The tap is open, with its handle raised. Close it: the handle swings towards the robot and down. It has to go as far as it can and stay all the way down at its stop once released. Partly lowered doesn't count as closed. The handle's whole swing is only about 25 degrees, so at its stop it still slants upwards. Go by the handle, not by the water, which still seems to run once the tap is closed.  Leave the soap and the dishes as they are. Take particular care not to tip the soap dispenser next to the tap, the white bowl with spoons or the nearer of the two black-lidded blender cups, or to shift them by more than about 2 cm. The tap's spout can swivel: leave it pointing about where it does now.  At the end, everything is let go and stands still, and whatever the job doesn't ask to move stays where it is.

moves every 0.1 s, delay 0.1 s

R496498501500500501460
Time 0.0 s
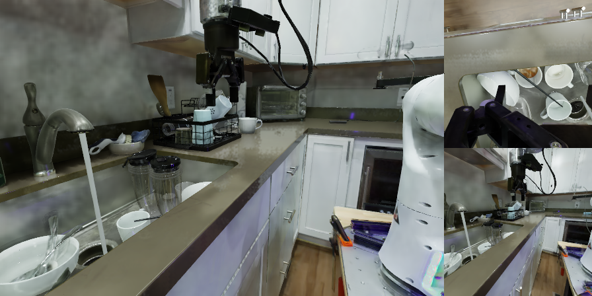C513 R501508381502600505443505418088e613424343

R491495501501499502460
R478489503502498505460
R465482505503498507460
R447475507505496510460
R433469508506495512460
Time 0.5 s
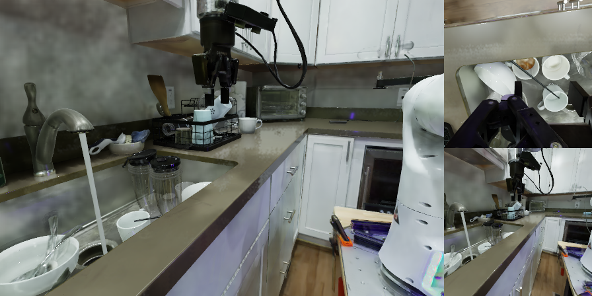C513 R496505382497600506443504418050e612424343

R422467510507494514460
R416467512508494514466
R412469513508494514476
R410471513508494514486
R409473513508495515500
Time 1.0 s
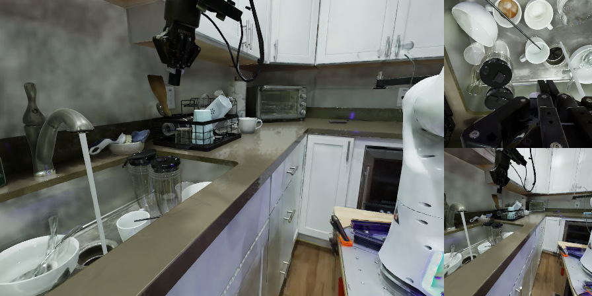C513 R470493385477596514448500414003e601423347

R408475513508495515500
R407477512508495515500
R406478512508495515500
R405481512508496516500
R404483512507496516500
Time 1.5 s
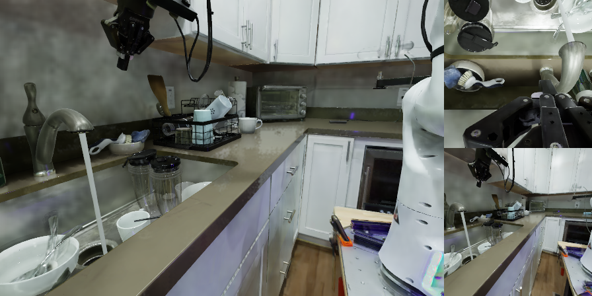C513 R438484390457588521455499411001e584425354

R403486512507496516500
R402488512507495516500
R403491513507495516500
R403493513507496516500
R414495512506497514500
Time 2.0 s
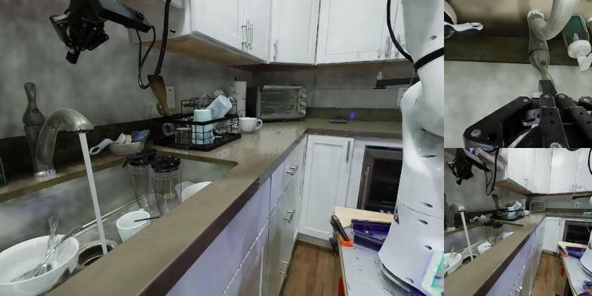C513 R407480394440576524462499408001e564434361

R424496511506497513500
R442496509505498510500
R457495508504499508500
R472494506503500505500
R483493504502500504500
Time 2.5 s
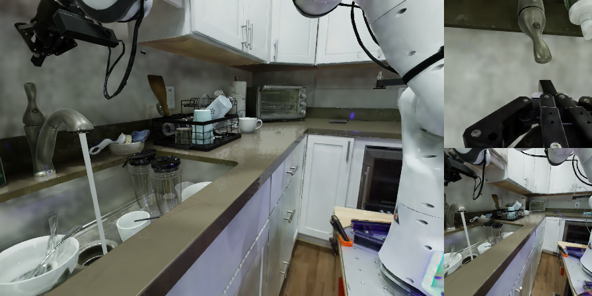C513 R386480397430567525465499406001e547446365

R490493503502501502500
R494494503
R496496502
R497498502
R498499502
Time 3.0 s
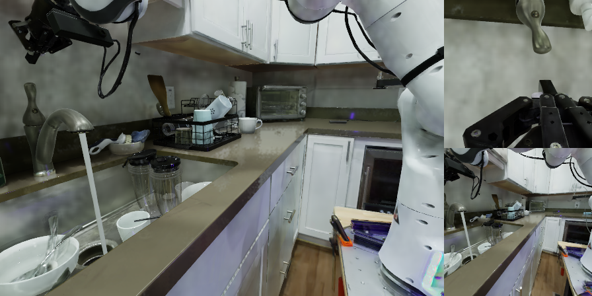C513 R383479397428565526466499406001e545448366

R498500502
hold
hold
hold
hold
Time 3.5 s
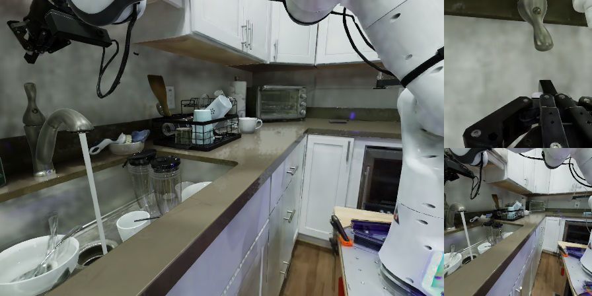C513 R382479398428564527465500406001e544449366

hold
hold
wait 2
R498504500
R494507501
R487514503
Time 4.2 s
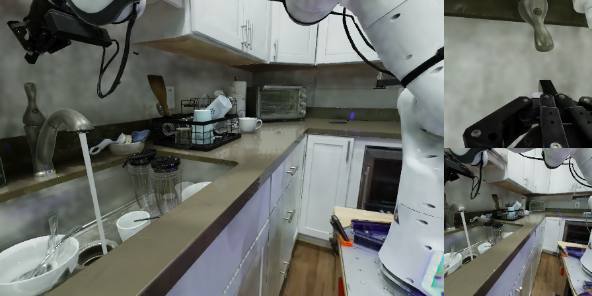C513 R382479398429565527465500406001e543450366

R480520505
R476524507
R474526508
R478526506
R483524505
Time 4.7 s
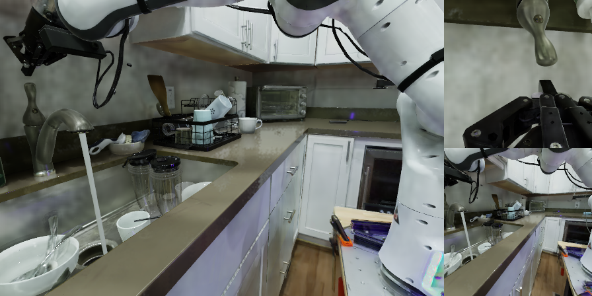C513 R377487399430566527464500407001e539456366

R495518501
R504511498
R512507496
R518509494
R524512492
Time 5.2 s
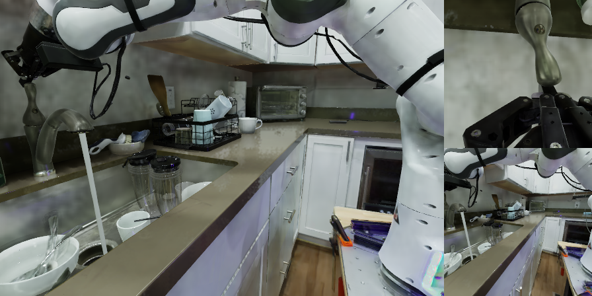C513 R374493400429564527464500407001e536459367

R528515491
R529518491
R529521491
R526522491
R524523492
